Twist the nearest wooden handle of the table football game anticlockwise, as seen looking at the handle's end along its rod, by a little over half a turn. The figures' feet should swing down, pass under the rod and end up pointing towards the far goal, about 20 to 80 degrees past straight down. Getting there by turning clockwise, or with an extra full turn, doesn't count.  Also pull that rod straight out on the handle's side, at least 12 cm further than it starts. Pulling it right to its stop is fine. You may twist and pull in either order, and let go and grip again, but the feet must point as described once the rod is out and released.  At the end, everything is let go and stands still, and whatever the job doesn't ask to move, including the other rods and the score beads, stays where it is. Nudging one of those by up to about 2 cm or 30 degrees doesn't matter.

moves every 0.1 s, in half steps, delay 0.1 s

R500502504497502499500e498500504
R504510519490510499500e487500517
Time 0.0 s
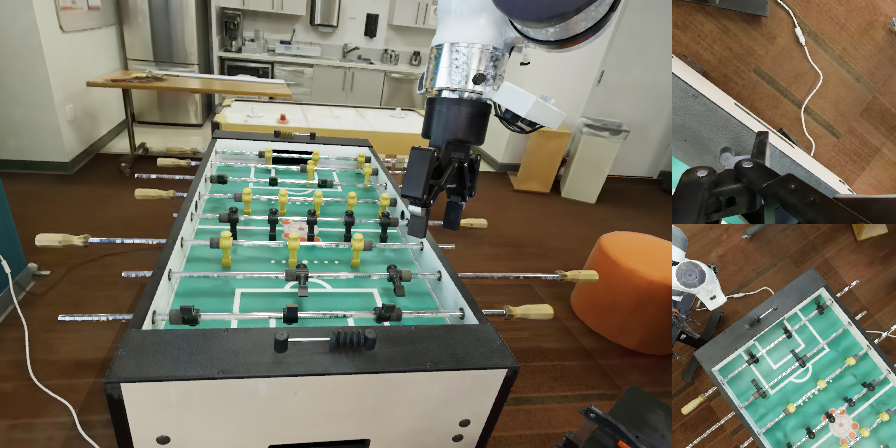C528 R536564360497596473433478429088e638484313

R509520541479522496500e473502534
R516532569466538492500e456506560
R526544598450552489500e439512587
R535554623438564487500e429522614
R546562646429572487500e425536639
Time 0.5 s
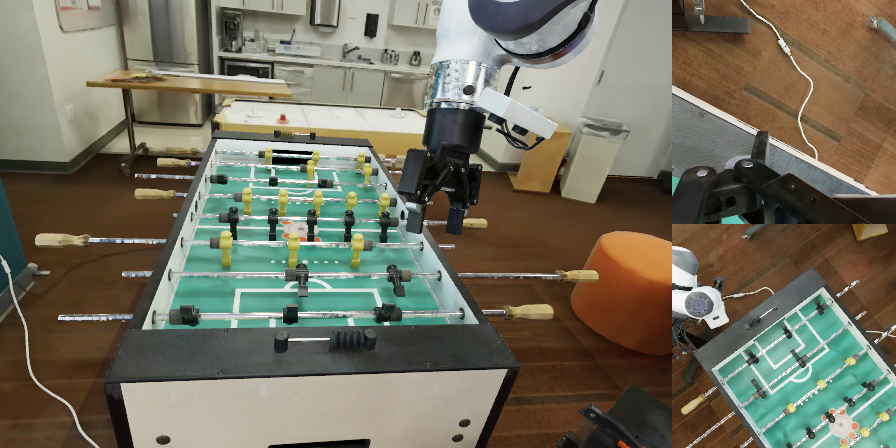C528 R540570372492590457418469452088e633486323

R559572666423580486500e428552660
R575578682418586489500e441570680
R595586697414590491500e461592695
R620594708412592495500e483612702
R649602710414594498500e508634702
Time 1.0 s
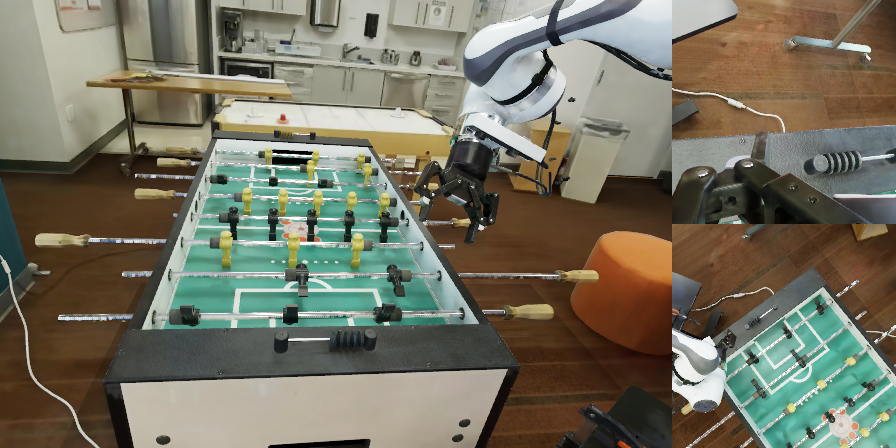C528 R555585402466565433407465513088e625495347

R675612704416592502500e535652692
R625578641442562503500e530618635
R643584626445558504500e548630622
R663590617444558506500e565642610
R703604615440564508500e588664607
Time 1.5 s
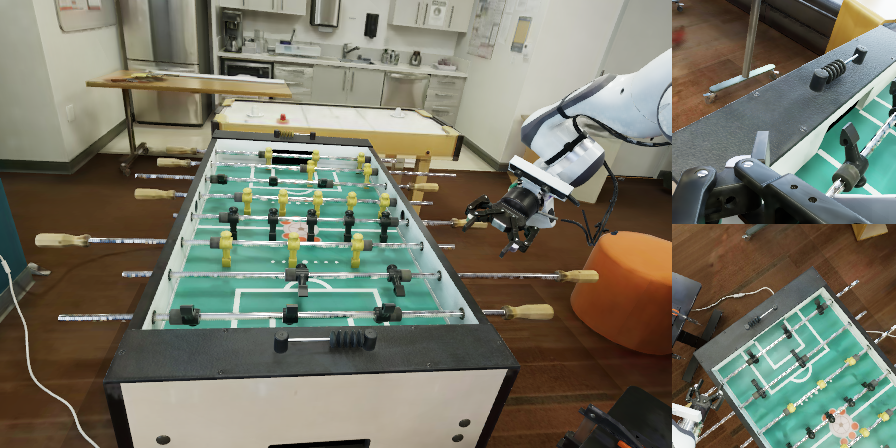C528 R587605433428535440431481570088e632516376

R663582580456546507500e574632578
R680592562458544510500e588642567
R680596543456542511500e593648551
R693602529457544513500e602660539
R699606507458542515500e611664525
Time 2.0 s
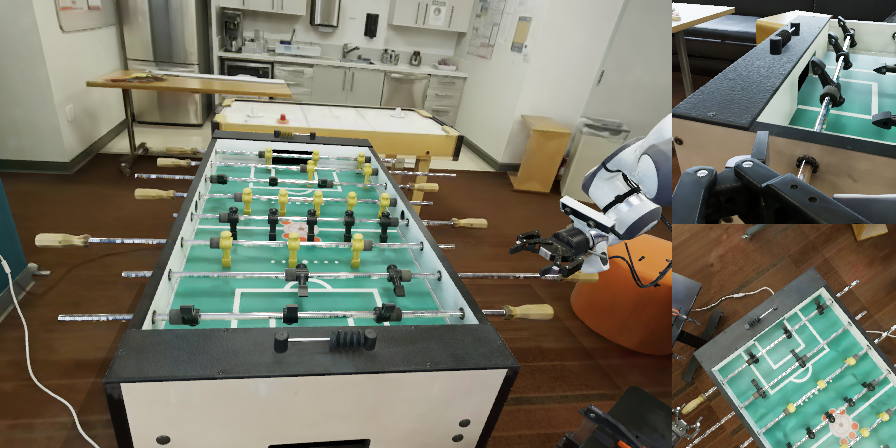C528 R623624447409517463463501593088e647540389

R687602486461536517500e608658508
R658590475466528517500e598644495
R623572470471520514500e580622487
R586552474478510510500e558594485
R550530483485504506500e535566489
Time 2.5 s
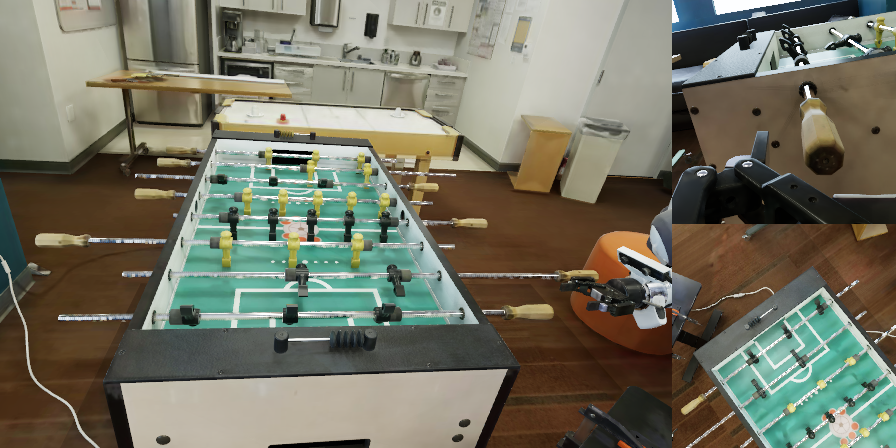C528 R656643443401503486487518598088e665563390

R522508494490498506500e517540493
R507496501493496504500
R501490502495496503500
R503490501495496503500
R504490500495498503500
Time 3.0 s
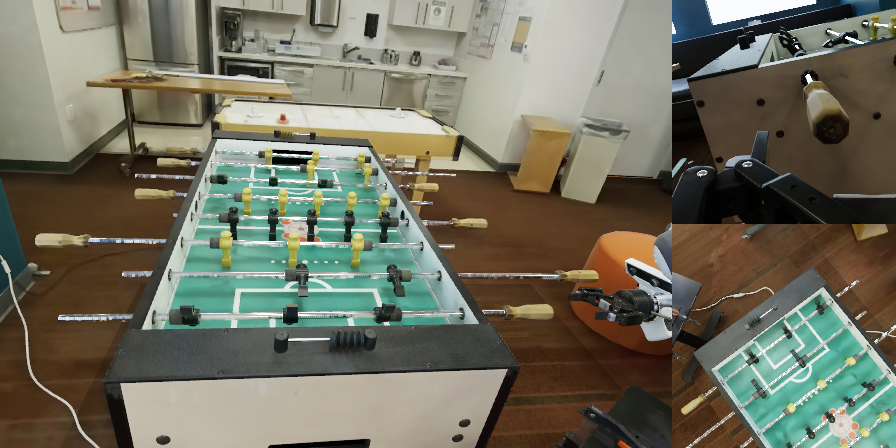C528 R660646442401501487488520597088e669570389

R503492498495498503500
R505492497495498503500
R505492497495498503500
R505492497495498503500
R503492498495498503500
R503492498495500503500
R503494498
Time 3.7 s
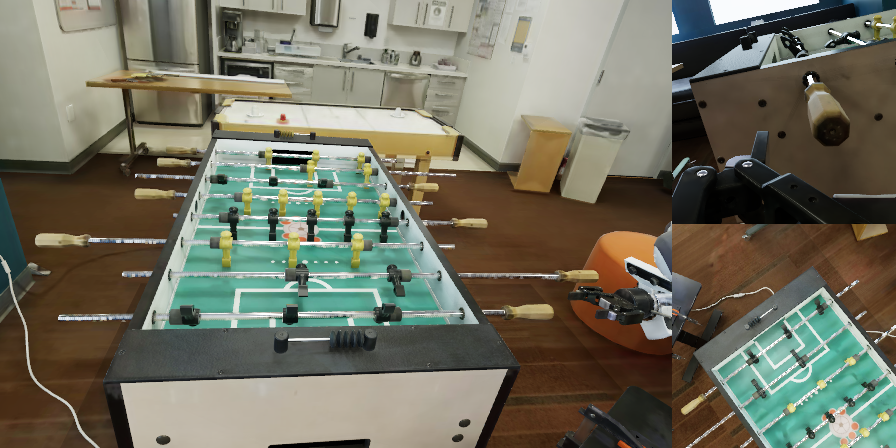C528 R660645442401501486487521597088e669570389

R503498498
hold
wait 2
R502496499
hold
hold
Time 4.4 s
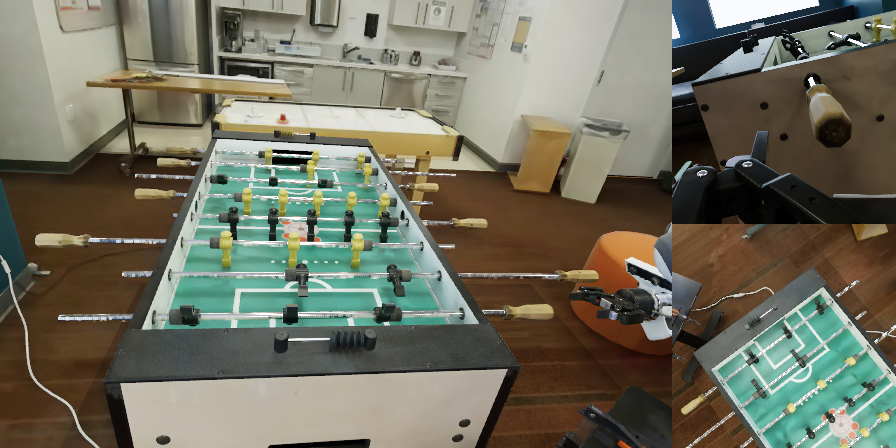C528 R660645442401500487487522597088e668571389

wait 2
R485514502
R467528503
R441538501
R418544501
R402538498503500498500
R399532495506502494500
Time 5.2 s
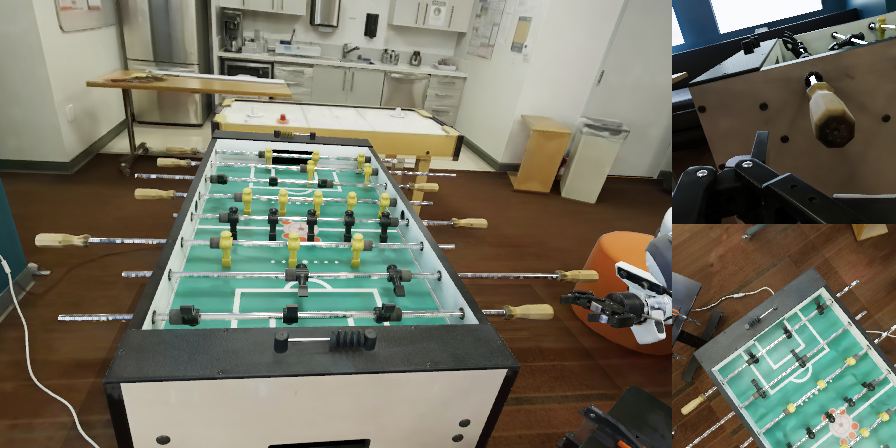C528 R654649441401498485485523596088e665572390

R407520493506504494500
R414510494506506494500
R431500495507508496500
R443494497507508496500
R458494499505510497473
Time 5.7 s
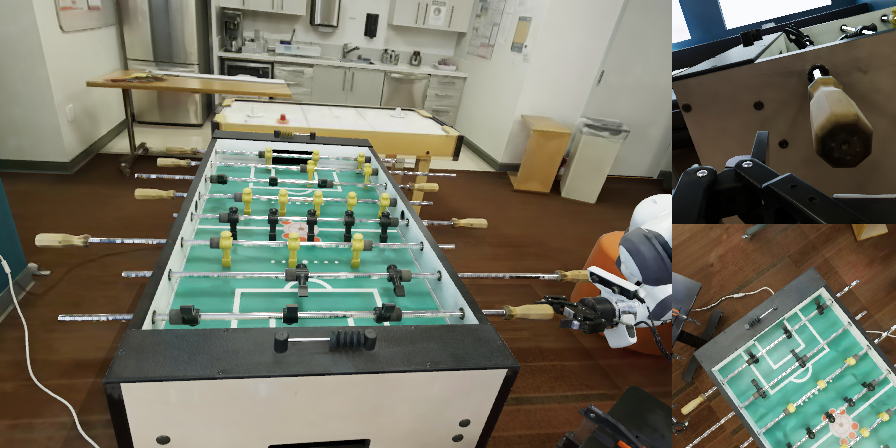C528 R638653440402498482483523596088e654570393

R466494501505510497473
R473496501505510497477
R478498501504508495486
R480498502504506495460
R483498503506506494460
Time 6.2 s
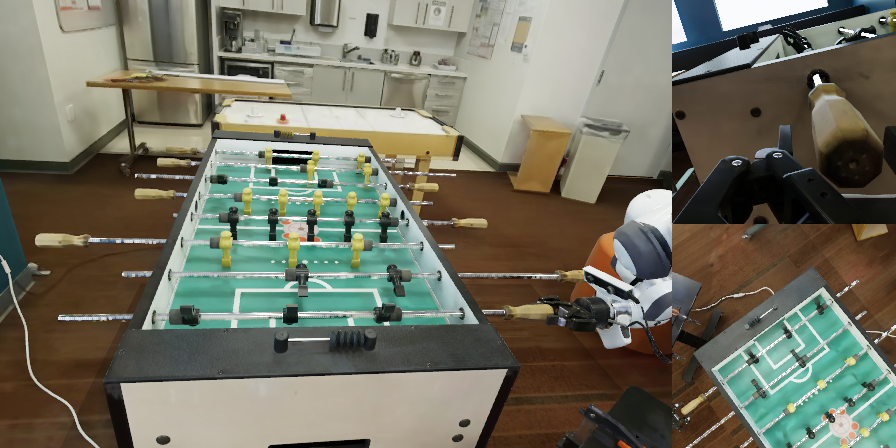C528 R635652439401498484484523596058e651568393

R484498504507506496460e497464499
R486498503505506497460e498466501
R487498501505506497460
R488498500505504497465
R488498500505504497465
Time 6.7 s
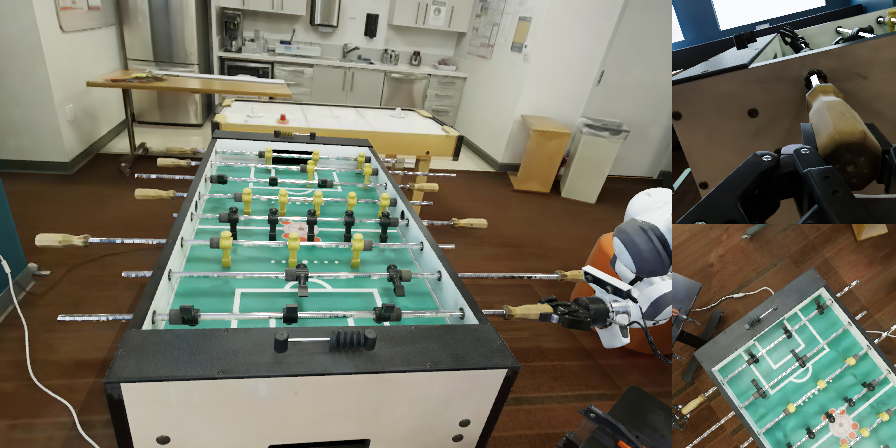C528 R634652440401499485485523596035e651567394

R488498500505504497465
R488498500505504497490
R488498500505504497490
R488498500505504497490
R491498500504504495490
R525498504
R560498509
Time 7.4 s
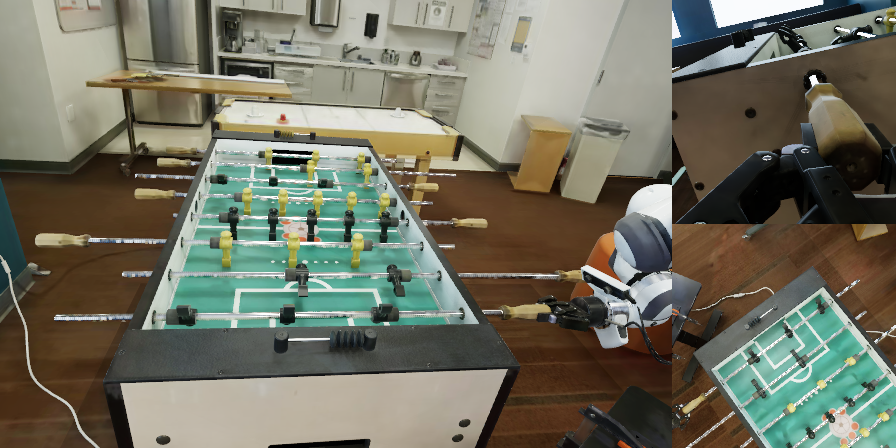C528 R633652439401500485486521597035e652565393

R560496509
R580496512
R593496514
R603496515
R583496513498498504490
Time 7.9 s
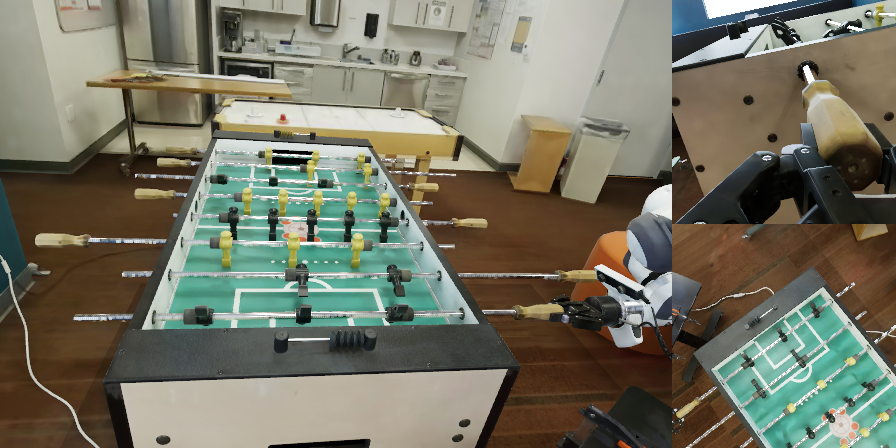C528 R645652441401503488489520597035e658566392

R583494513497496506490
R578494511495494507490
R575494511494494506490
R568494510494494506490
R555494508495494507490
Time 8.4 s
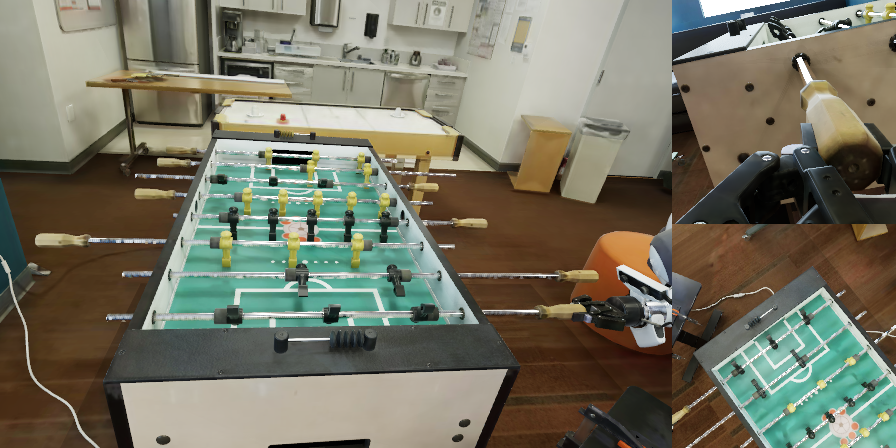C528 R659653443401503489490519598035e669572389

R543494508497494506490e558552469
R533494506497494506490e552546470
R525494504497494506490
R523494503496494505490
R518494504496494505490
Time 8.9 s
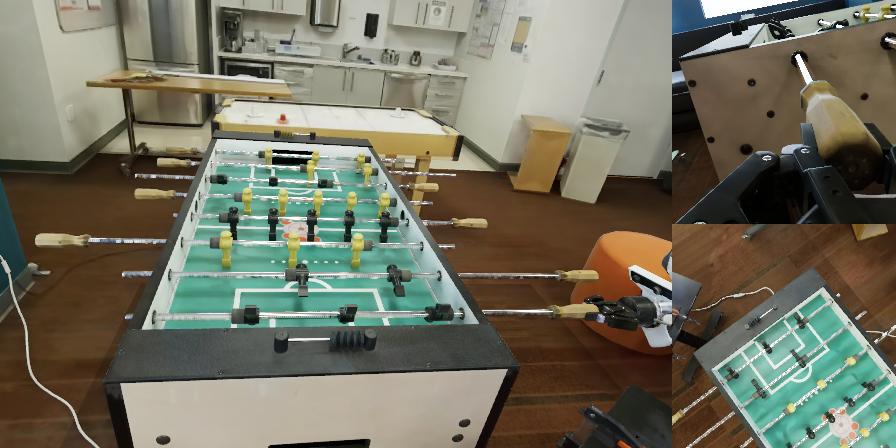C528 R666653444401503489490519598035e677576385

R518494504496494505490
R518494504496494505490
R511494503526492509490
R504494502555492512490
R497494499598492518490
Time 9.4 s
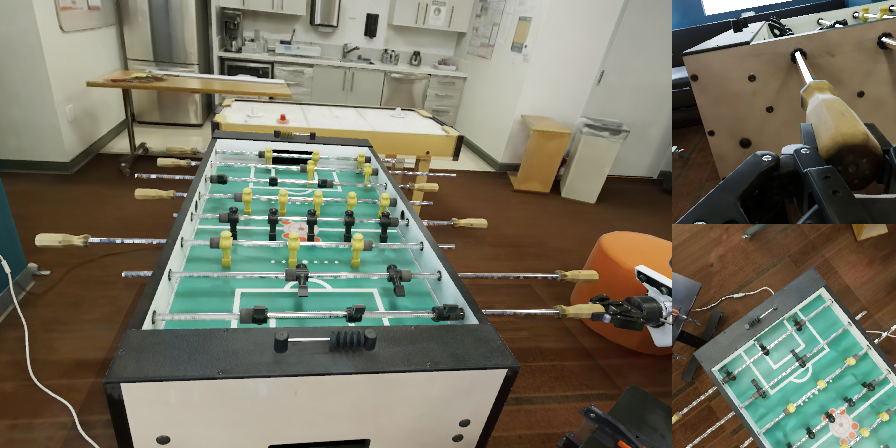C528 R670653445401503490490509599035e680579383

R491494500626490520490
R488494500645490524490
R488494500653490524490e514516488
R490494499659490525490e516514488
R490494499662490523490
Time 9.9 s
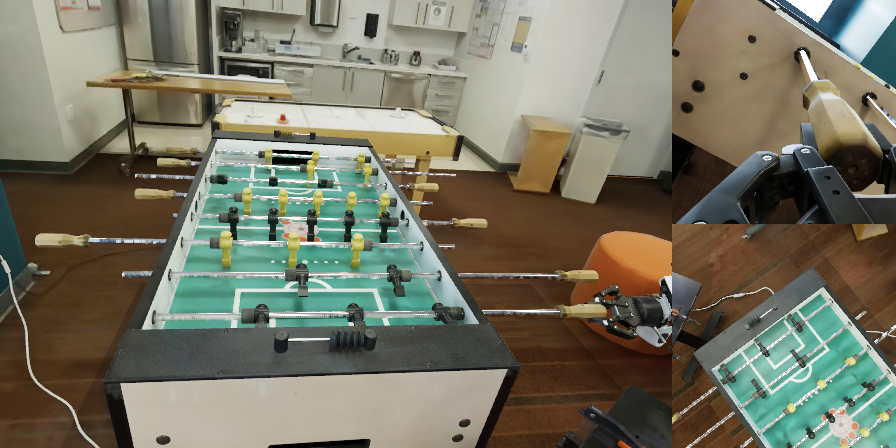C528 R670652445401501489492430571035e682580382

R495496498664492522490
R495496498665494519490
R495496498668494520490
R495496498669494519490
R495498498669494519490
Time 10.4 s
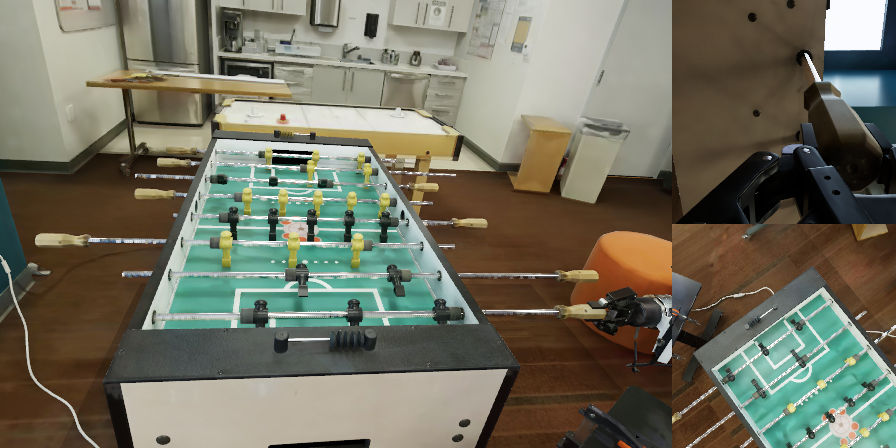C528 R670652445401500489502402481035e684581381

R496498498672494520490
R497498499675494521490
R499498498678496521490
R498498501660496520490
R498498501646496519490
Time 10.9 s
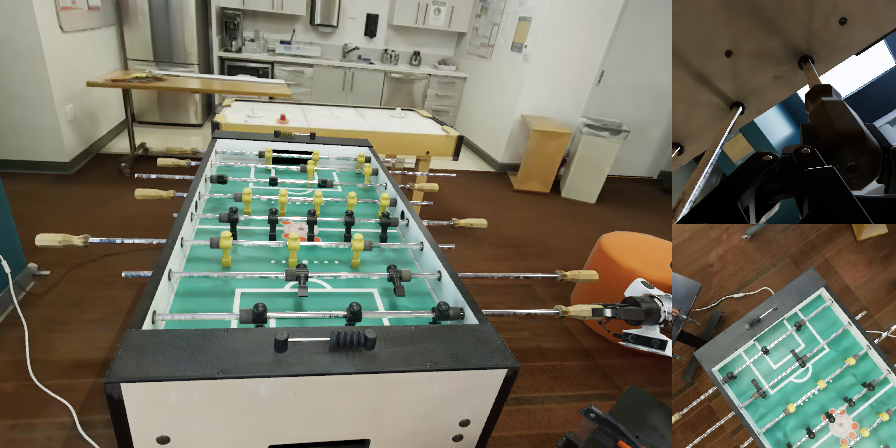C528 R669652445401501488511461409035e684581380

R498498501602496514490
R498498501559496508490
R496498500528496505490
R496498500515496503490
R494498501508496502490
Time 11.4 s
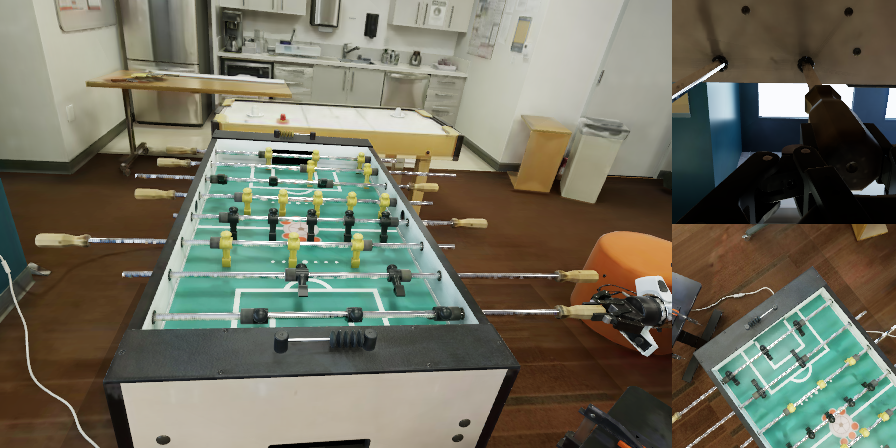C528 R670652444401501488512502401035e685581380

R494498501505496502490
R494498501505496502490e506506494
R494498501e506506494
R496498500
R496498500
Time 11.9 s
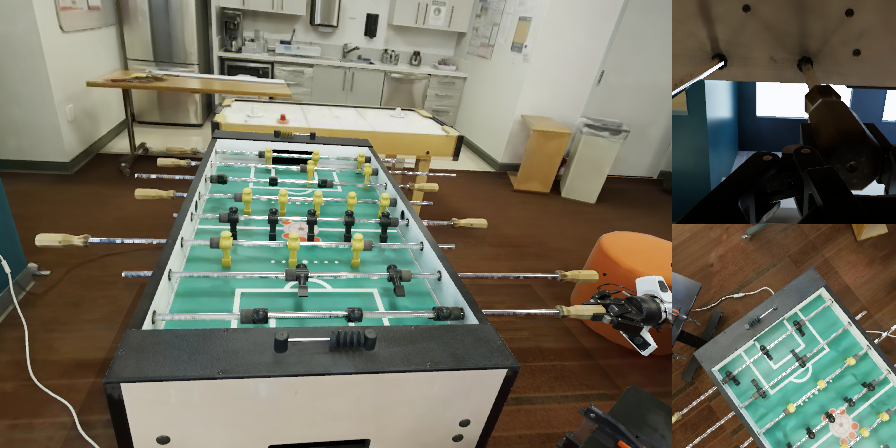C528 R670652444401501488512504401035e686581379

R496498500
R496498500
R496498500
R496498500
R496498500
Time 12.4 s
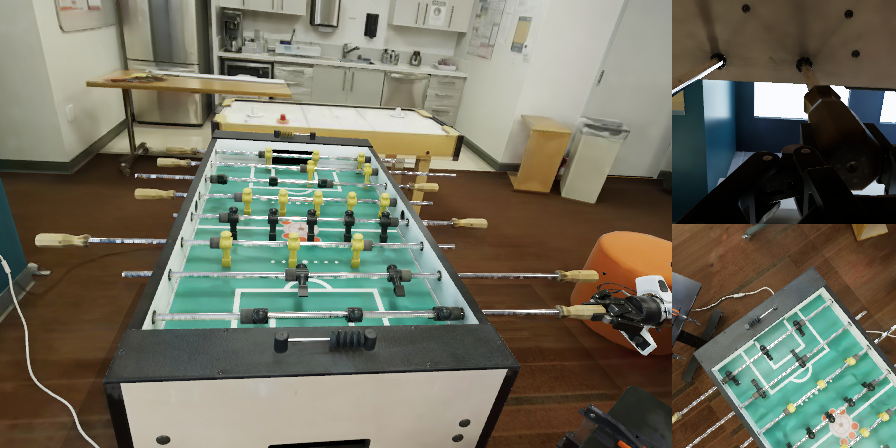C528 R670652444401501487513505401035e686581379

R496498500
R496498500
R494498501
R494498501499500503540
R496498500499500503540
R494498501499500503540
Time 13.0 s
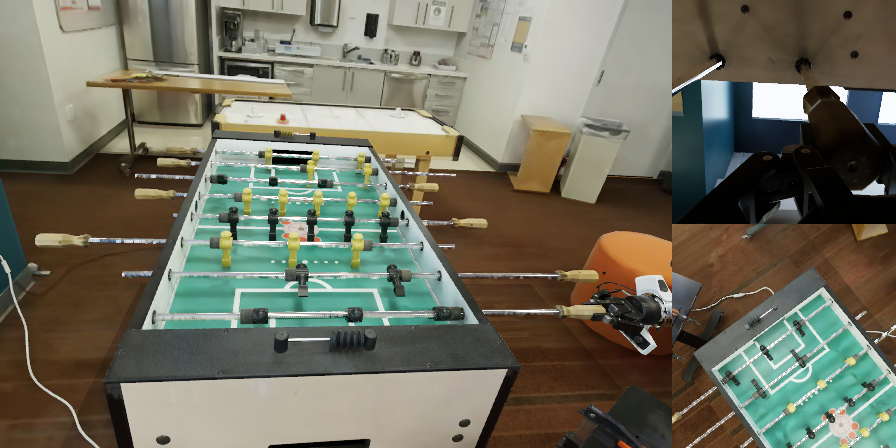C528 R670652445401502487513506401039e686581379

R498504497497500502540
R501508490497500502536
R502510487494500501527
R502512487494502501519
R501512486494502501510
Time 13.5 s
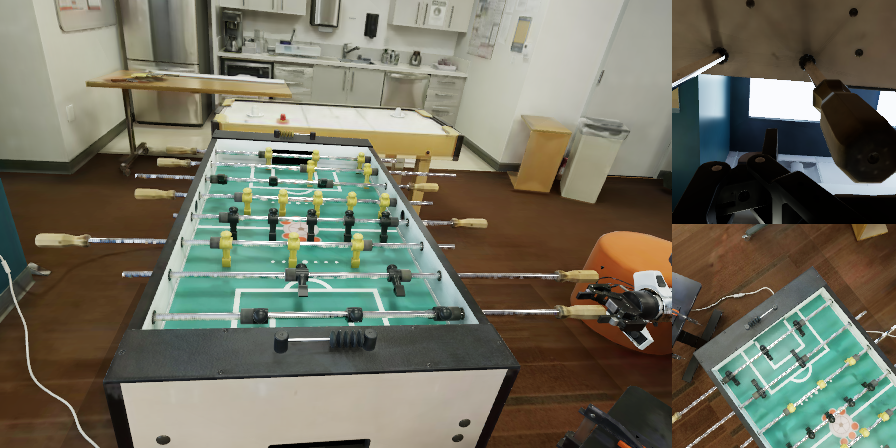C528 R669650446401502486514508401082e686581379

R501512486494502501500
R501512486494502501500
R501512486494502501500
R501512486494502501500
R502512487494502501500
R503510489
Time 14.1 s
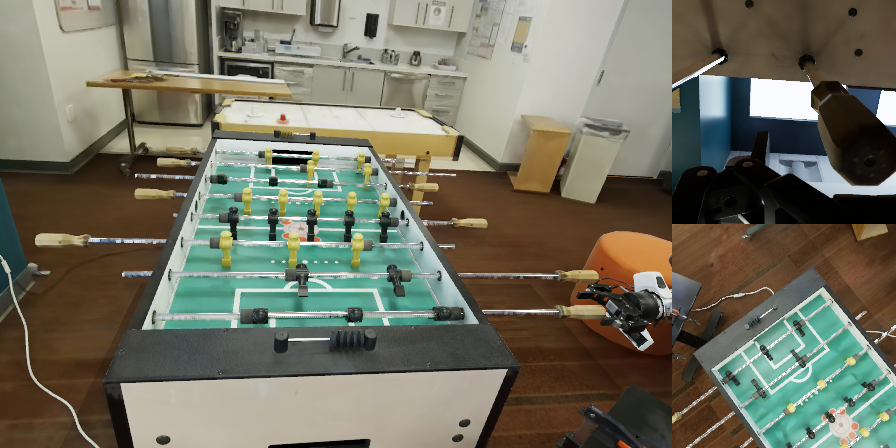C528 R669651446401501486514507401088e686581379

R502506495
hold
R519502501498508501500
R534502504498514501500
R544502505498518501500
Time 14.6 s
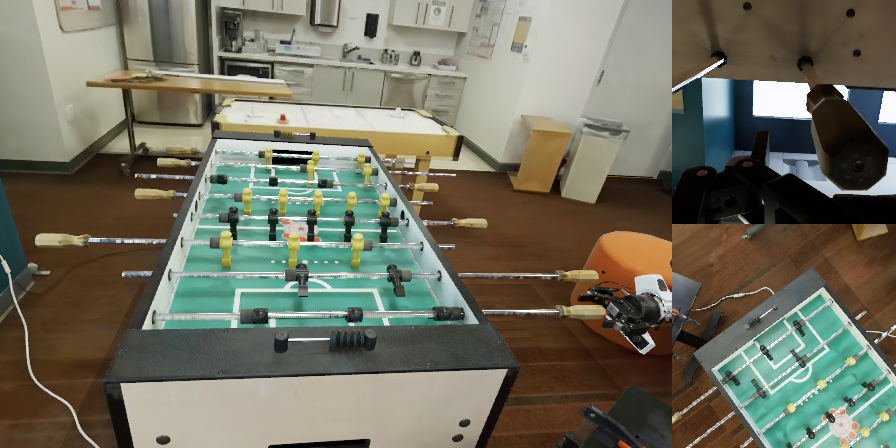C528 R670652445401501488512506401088e686581379

R537502504498516501500
R533502506498516501500
R528502509497514499500
R525502511497514499500
R523500512497512499500
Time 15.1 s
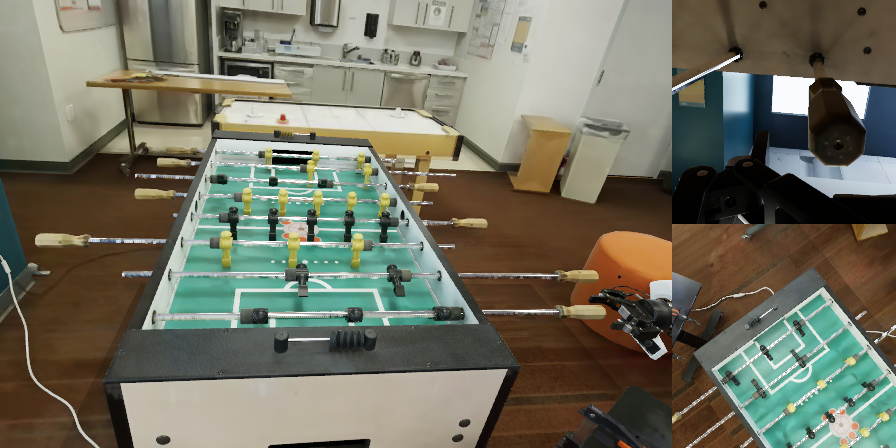C528 R676652445400500496504506400088e689581377

R524500510496512498500
R524500510496512498500e517480490
R524500510496514498500e519480489
R518496508497510499500
R514494504497506499500
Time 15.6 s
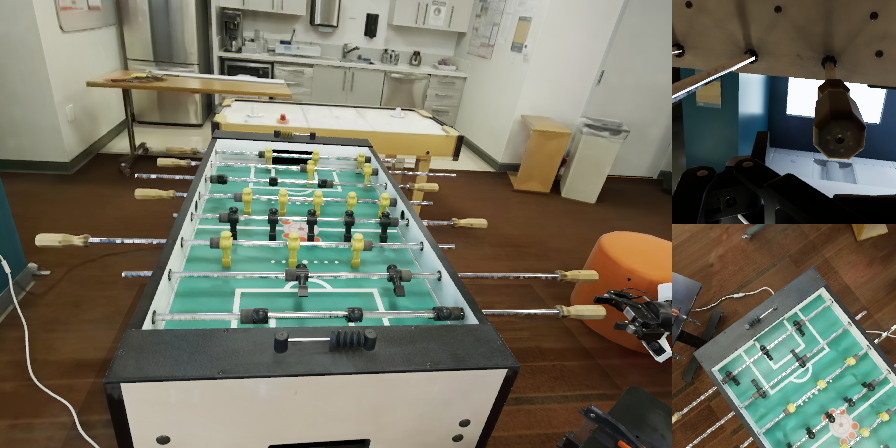C528 R680652446400500503497506400088e691580376

R506496503
hold
hold
hold
hold
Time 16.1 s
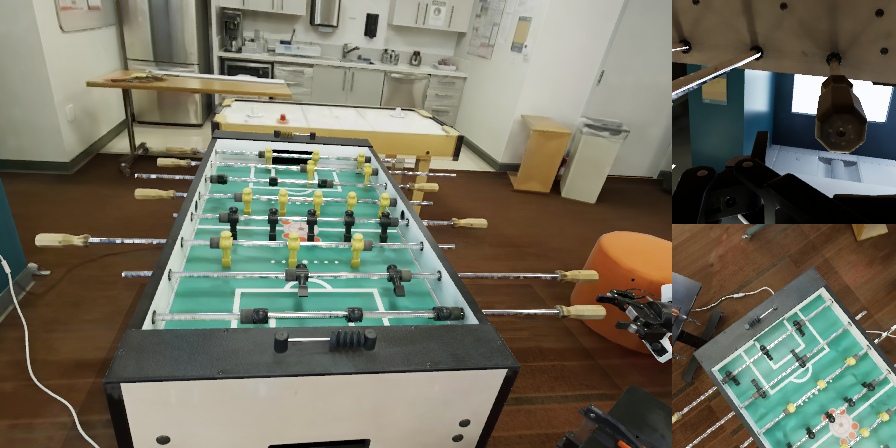C528 R680652446400499503497506400088e692580375

hold
R503498501
hold
hold
hold
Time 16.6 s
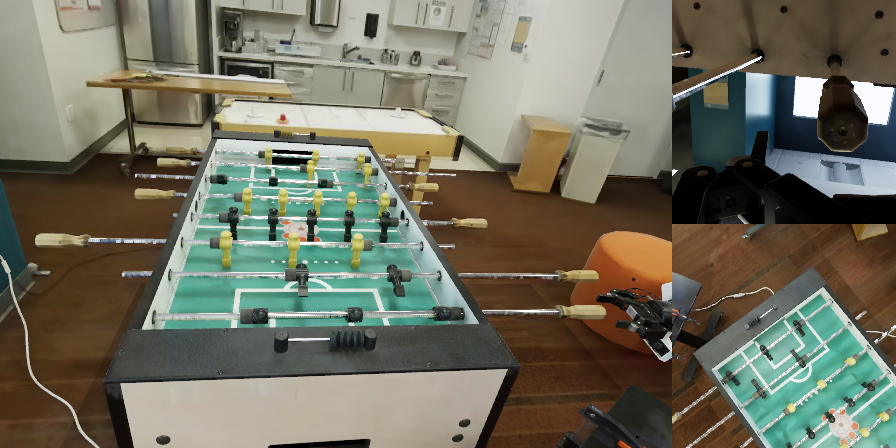C528 R681652447400501504496505400088e692579375

hold
hold
hold
hold
hold
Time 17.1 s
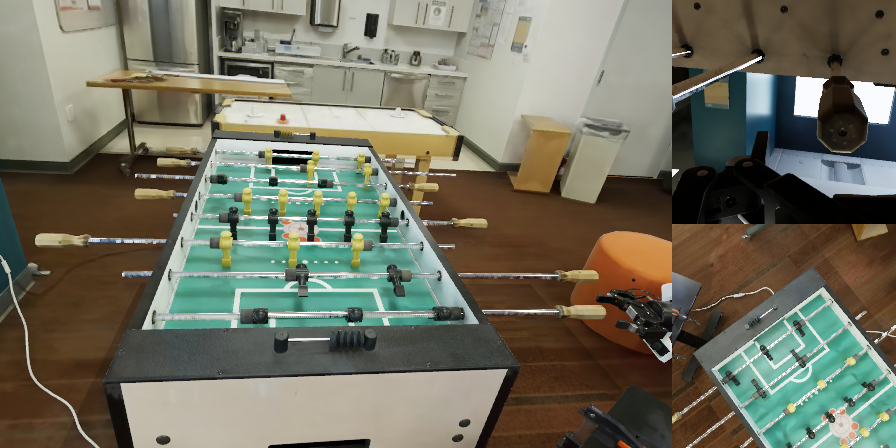C528 R681652447400500504496505400088e692578375

hold
hold
hold
hold
hold
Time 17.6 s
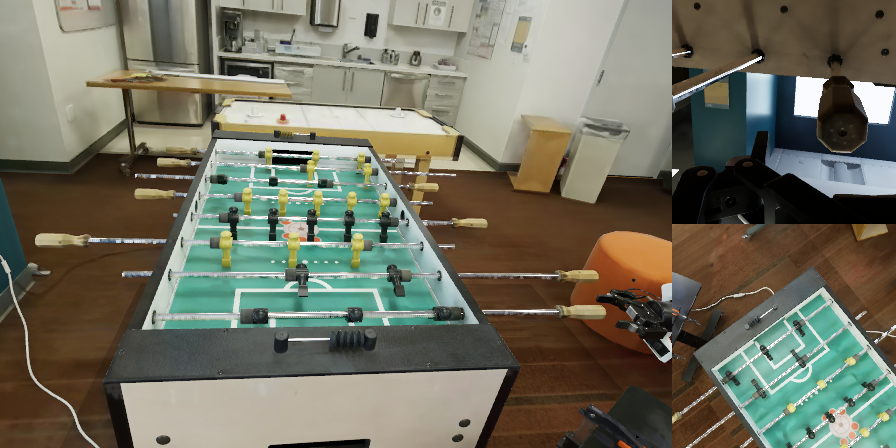C528 R681652447400500504496505400088e692578375

hold
hold
hold
hold
hold
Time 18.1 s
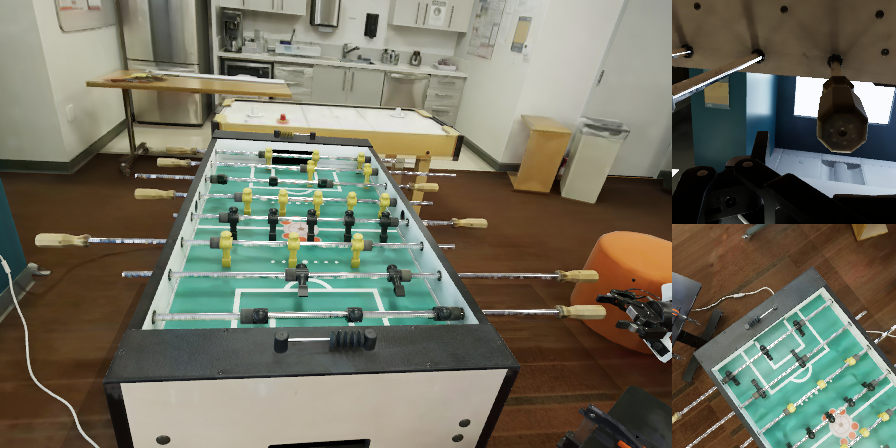C528 R681652447400500504496505400088e692578375

done
